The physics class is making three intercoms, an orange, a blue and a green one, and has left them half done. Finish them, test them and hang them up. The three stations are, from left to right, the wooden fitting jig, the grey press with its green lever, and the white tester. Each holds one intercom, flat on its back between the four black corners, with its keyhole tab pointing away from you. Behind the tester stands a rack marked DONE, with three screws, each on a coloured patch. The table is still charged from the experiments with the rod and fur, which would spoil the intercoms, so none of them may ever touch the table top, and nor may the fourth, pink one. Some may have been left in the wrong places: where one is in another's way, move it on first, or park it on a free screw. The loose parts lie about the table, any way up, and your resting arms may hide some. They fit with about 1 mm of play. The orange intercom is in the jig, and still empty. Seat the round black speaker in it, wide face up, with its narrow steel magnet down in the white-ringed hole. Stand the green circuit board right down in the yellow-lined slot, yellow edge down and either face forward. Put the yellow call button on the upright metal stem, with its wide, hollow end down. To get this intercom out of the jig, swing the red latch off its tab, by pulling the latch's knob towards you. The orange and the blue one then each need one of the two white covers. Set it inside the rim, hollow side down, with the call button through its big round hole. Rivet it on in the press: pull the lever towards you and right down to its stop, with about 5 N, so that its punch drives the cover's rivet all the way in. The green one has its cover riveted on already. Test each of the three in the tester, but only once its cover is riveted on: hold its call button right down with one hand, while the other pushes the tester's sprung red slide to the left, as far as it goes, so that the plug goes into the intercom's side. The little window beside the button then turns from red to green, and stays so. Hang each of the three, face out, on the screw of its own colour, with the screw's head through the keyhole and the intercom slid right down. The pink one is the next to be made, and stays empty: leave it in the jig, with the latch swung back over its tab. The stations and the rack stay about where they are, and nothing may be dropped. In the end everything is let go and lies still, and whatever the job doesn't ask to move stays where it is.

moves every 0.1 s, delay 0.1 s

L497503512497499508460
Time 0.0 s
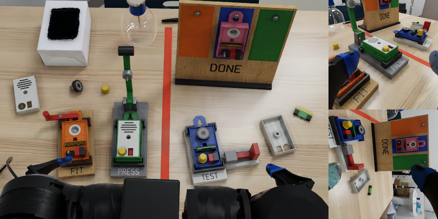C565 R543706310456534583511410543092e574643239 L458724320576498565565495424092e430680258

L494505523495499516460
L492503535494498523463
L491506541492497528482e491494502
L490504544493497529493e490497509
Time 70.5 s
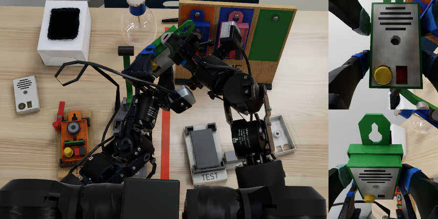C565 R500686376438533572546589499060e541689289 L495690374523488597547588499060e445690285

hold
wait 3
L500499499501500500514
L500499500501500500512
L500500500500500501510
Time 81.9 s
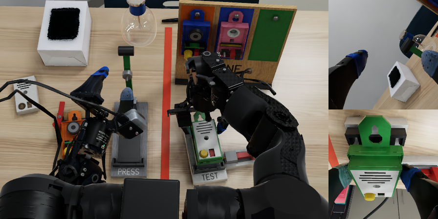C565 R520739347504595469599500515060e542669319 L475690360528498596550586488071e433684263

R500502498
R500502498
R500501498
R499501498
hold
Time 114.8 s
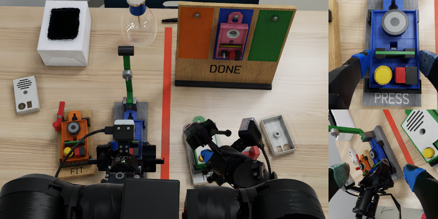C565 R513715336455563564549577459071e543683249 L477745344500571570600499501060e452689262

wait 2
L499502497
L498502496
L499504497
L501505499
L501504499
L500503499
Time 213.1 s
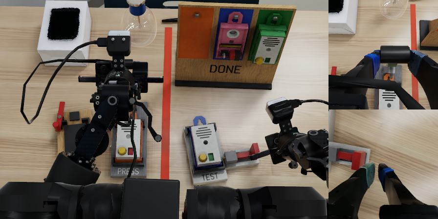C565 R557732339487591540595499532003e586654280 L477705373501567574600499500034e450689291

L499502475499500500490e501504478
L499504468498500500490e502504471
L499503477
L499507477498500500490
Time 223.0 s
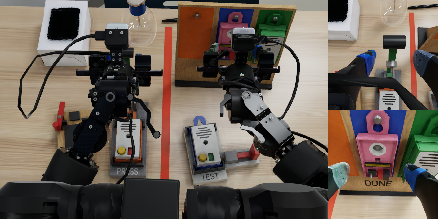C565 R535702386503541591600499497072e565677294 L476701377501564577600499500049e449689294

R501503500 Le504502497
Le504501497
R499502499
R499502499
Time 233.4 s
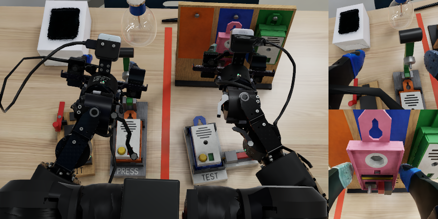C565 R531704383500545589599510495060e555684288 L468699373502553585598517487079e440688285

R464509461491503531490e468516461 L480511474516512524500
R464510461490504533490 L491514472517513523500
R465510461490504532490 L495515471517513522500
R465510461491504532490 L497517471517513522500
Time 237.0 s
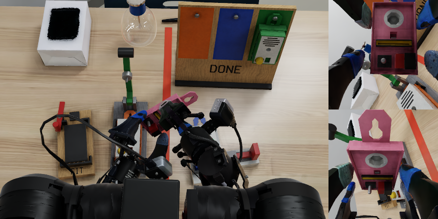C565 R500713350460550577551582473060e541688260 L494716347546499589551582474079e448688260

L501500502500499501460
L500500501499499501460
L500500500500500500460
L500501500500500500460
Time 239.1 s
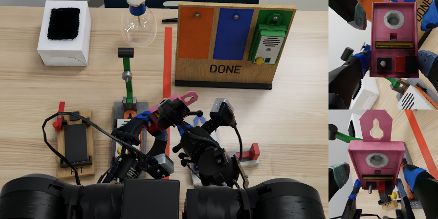C565 R500712350460549577550582474071e541688260 L494717348546500589551582474060e449688261

R512487478
R513486479
R508491488
R504498496
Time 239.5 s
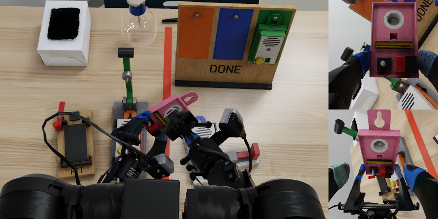C565 R504707342459549577550583474071e545684252 L494717348546500589551582474060e448688261

L484495497500503500490
R502501500 L468491494501506500490
L447488492501506499490
L439488490500506498490
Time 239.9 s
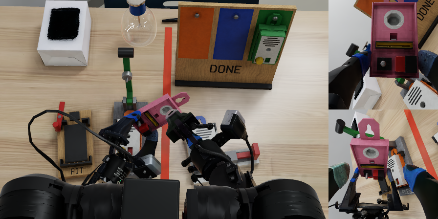C565 R504707342459549577550583474071e545683251 L487714347550498586551581472060e443686259

L436496493494495493490
L439504496488486487490
L451510498485481484490
L460513500485479484490
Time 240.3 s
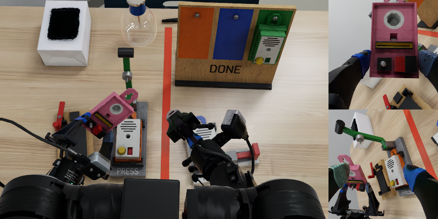C565 R505707342459549577550582474071e545683251 L462714346540501592565570470060e433681255

L463513502485476483490
L465512502485476483490
L468512501485477483490
L469511501485477483490
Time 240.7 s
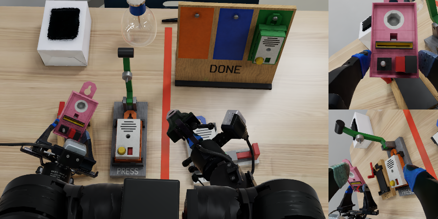C565 R505707342460549577550582474071e545683251 L446720347510518598587547483060e437680251

L477513500484479482490
L485514498483481482490
L501516495480484482490
L514516494479487481490
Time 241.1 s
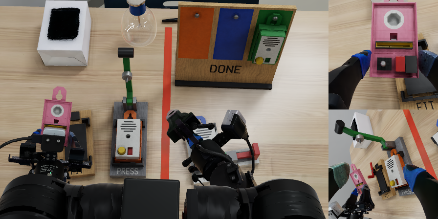C565 R505707342460549577550582474071e545683251 L437728345489546588598522501060e441681250

L522515495482490482490
L522515496484492485490
L516515500491496490490
L509514504497499495490
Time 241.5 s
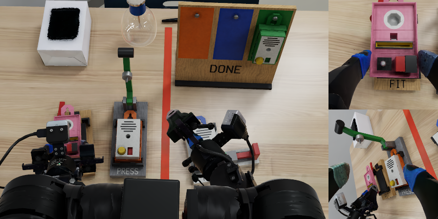C565 R505707342460549577550582474071e545683251 L444736341490570571599502512060e446684251

L504511503
Re495500498 L502508501
Re495500498 L502502503
L502499503
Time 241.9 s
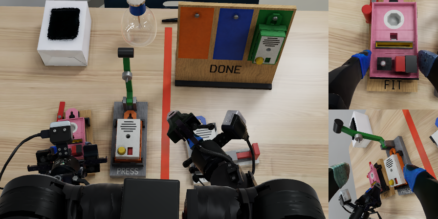C565 R505707341459550577551582473071e545683251 L445740341491572569599500513060e447685253

L502498503
L502499502
L502499502
L502498502
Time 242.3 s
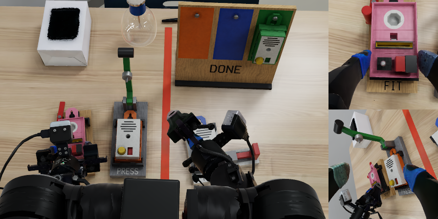C565 R505707341459549577550582474071e545683251 L445740341491572569599500513060e447685254

L502499502
hold
hold
hold
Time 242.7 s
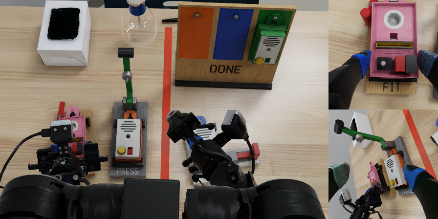C565 R505707341459549577550582474071e544683251 L445740342491571569599500512060e447685254

hold
L500502498
L500504496500500501490
L500504495
L500505496
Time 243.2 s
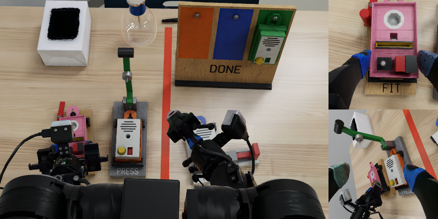C565 R505707341459549577550582474071e544683251 L445740342492571570599500512060e447685254

L500506498
L500507499
L499506500e495500503
L499505501e494500503
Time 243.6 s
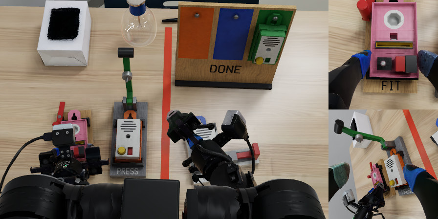C565 R505707341459549577550582474071e544683251 L446743341492571570599500512060e447685254

L498506501
L497507499
L497509498
L497509496
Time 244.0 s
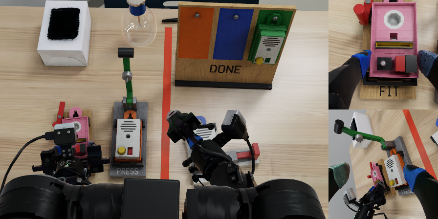C565 R505707341459549577550582474071e544683251 L446743342492569572599499512060e447686255

L498508494497499501490
L498507493497499500490
L498507493497499500490
L498507493497499500490
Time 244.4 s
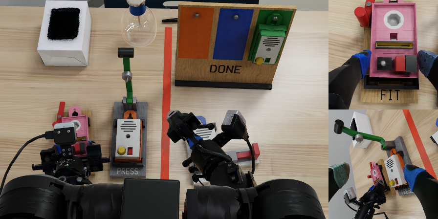C565 R505707341459549577550582474071e544683251 L446744343491568573599500512060e447686256

L499507493496500500490
L499506493497500500490
L499506494497499500490
L499506494497499500490
L499505494
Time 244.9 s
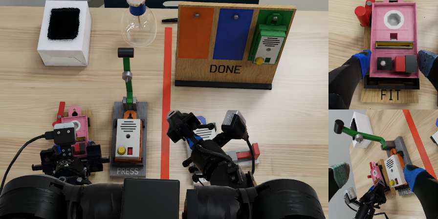C565 R505707341459549577550582474071e544683251 L445744343491568572599500512060e447686256

L500503496
L500503496
L500499495
L499494495
L499486496
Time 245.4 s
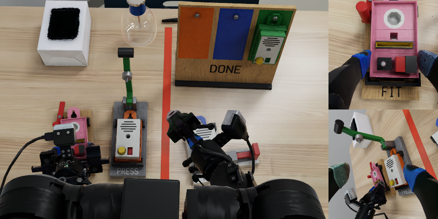C565 R505707341459549577550582474071e544683251 L445744342490570571599500513060e447686255

L500476501501500500490
L500481503
L499486509505501500490
L498492511505501501490
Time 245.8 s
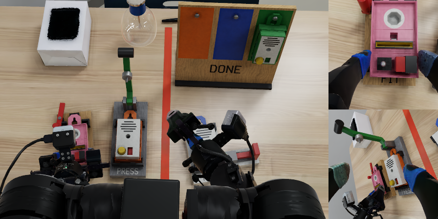C565 R505707341459549577550582474071e544683251 L446742337491575565599500513060e446684252

L499494511505501501490
L501493512505501501490
L501489513506501501490
L500488513506501501490
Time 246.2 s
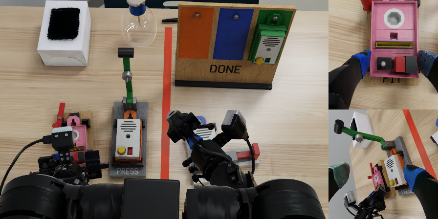C565 R505707341459549577550582474071e544683251 L445744337491576565599500514060e446684253

L501489512506501501490
L500489512506501501490
L500489512506501501490
L500492509504501501490
L501494506503501500490
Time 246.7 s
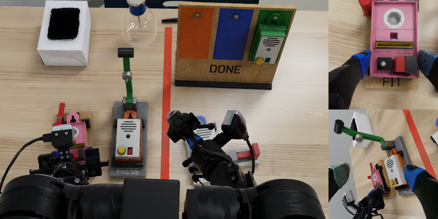C565 R505707341459549577550582474071e544683251 L445742339491574567599500514060e446684253

L501496504
L500498502
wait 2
L499500499
L497501499499500499490
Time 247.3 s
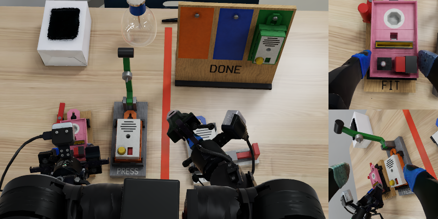C565 R505707341459549577550582474071e544683251 L446741340491572569599500513060e446685253

L498504498
L499506498
L500507499
L500507499
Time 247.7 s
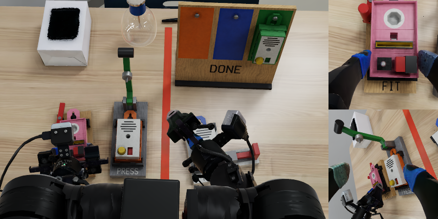C565 R505707341459549577550582474071e544683251 L445742340492572569599499513060e445685254

L500507500
L501507500
L501507500
L502508499
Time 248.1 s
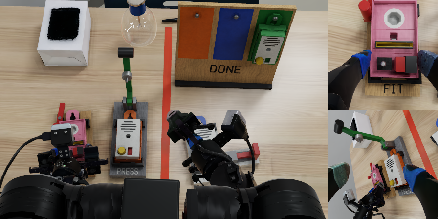C565 R505707341459549577550582474071e544683251 L445744341492572569599499513060e445685254

L502508497
L502506496
L501506495497500500490
L501506495497500500490
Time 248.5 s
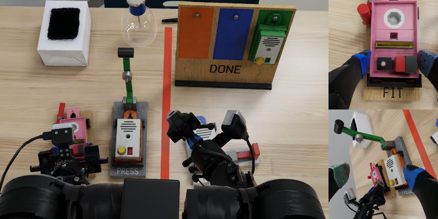C565 R505707341459549577550582474071e544683251 L445744342491571570599500513060e446685255

L501506495497499499490
L501506495497499499490
L501505495497499500490
L501504496
L500503497
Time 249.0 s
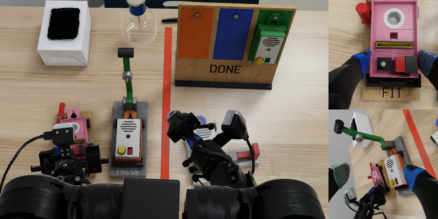C565 R505707341459549577550582474071e544683251 L445744342491571570599500513060e446686255

L500503497
L500503497
L500502497
L500502498
L500502498
L500501498
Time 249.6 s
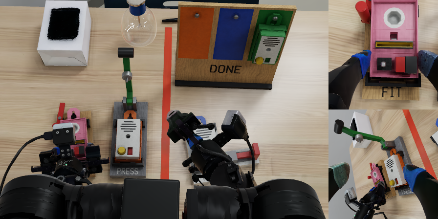C565 R505707341459549577550582474071e544683251 L445745342491572569599500513060e446686255

hold
hold
hold
hold
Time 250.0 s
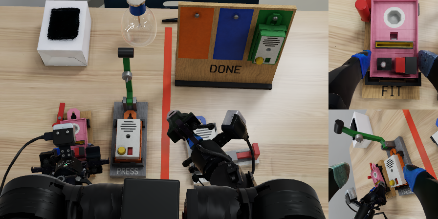C565 R505707341459549577550582474071e544683251 L445745341491572568599500513060e446686255

hold
hold
L499494501
L497489501
L497482507499501499490
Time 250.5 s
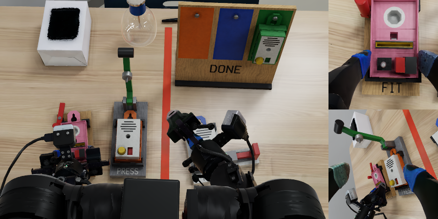C565 R505707341459549577550582474071e544683251 L445745340491574567599500513060e446685255

L498479511497501499490
L498483513
L498487516504500501490
L499492514504500501490
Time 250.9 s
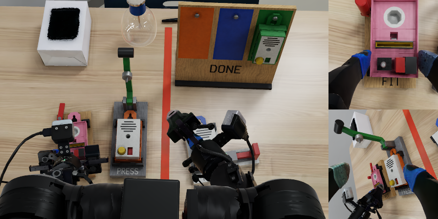C565 R505707341459549577550582474071e544683251 L446743339493579561599499513060e445685255

L499496512505500501490
L499495511505500501490
L499493510504500500490
L500491511505500500490
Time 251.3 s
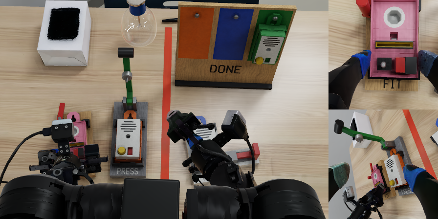C565 R505707341459549577550582474071e544683251 L445744339492579560599500513060e445686256

L500491511505501500490
L500491511505501500490
L499491511505500501490
L500492508503500500490
L500495505
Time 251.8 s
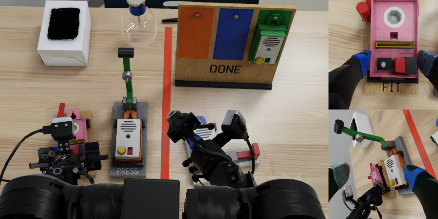C565 R505707341459549577550582474071e544683251 L445743341492578562599500513060e445686257

L500498503
hold
hold
hold
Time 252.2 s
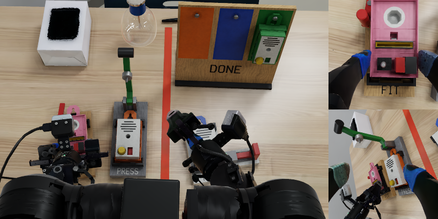C565 R505707341459549577550582474071e544683251 L445741342492577563599499513060e445686257

hold
L499500497
L498500494
L498500494
L499501493499500501490
L499500493
L500502496
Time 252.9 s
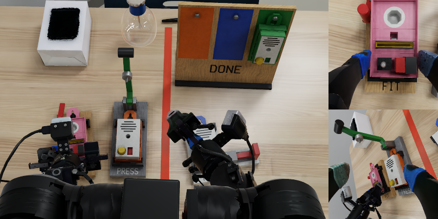C565 R505707341459549577550582474071e544683251 L445742341492577563599499513060e445685256

L501504498
L501505500
L500506500
L501505501
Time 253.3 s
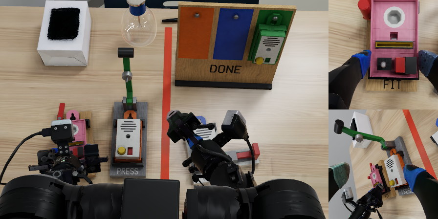C565 R505707341459549577550582474071e544683251 L445743340492577563599500513060e445685255

L501505501
L502506500
L502507499
L502506498
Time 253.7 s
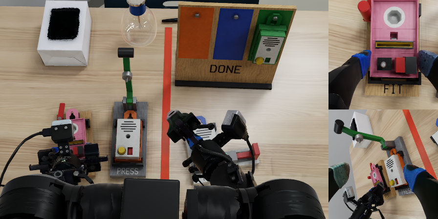C565 R505707341459549577550582474071e544683251 L445744341491576565599500514060e445686256

L501505497
L501505495
L501505495
L501505495
L501505496
L501504496
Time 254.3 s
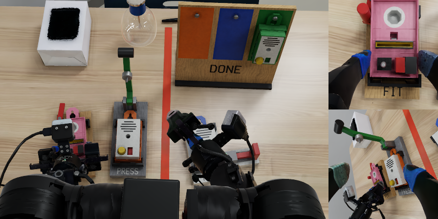C565 R505707341459549577550582474071e544683251 L445744342491575565599500513060e445686257

L501504496
L501504496
L501503496
L501503497
L501503497
L501503497
L500502498
hold
